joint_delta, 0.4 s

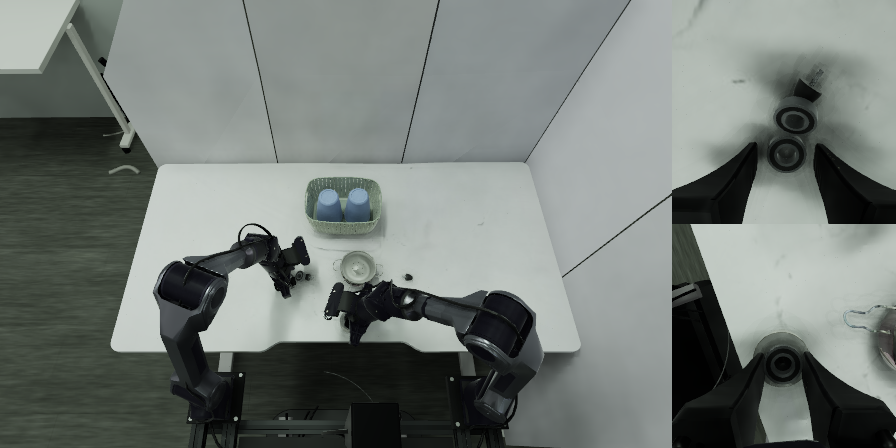R joints 55 104 -48 10 23 -29, 178 -12 43, 8 28 -96, 97 -26 0, 31. L joints -23 110 -53 -13 34 60, 295 161 14, 4 -14 -99, -95 -33 1, 47. Camera -84 10 1015, 48 2 -88, 2 -100 -1

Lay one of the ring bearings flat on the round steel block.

R497495500512505493515 L500500500500500500455
